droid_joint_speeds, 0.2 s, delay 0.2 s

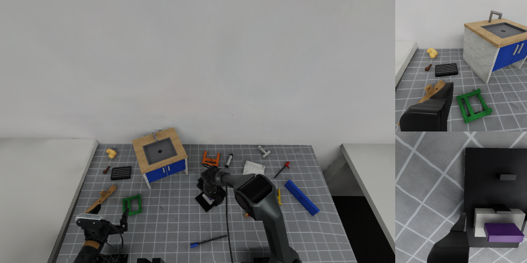R joints 38 123 -70 -1 42 87, 296 -81 20, 0 0 -100, -77 -64 0, 77. L joints -3 1 1 -3 25 2, 171 283 198, 92 -10 -38, -11 -99 -2, 100. Camera -78 -27 965, 63 1 -78, 1 -100 0

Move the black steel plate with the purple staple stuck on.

[0.00, 0.00, 0.00, 0.00, 0.00, 0.00, 0.84, 0.00, 0.00, 0.00, 0.00, 0.00, 0.00, 0.00]
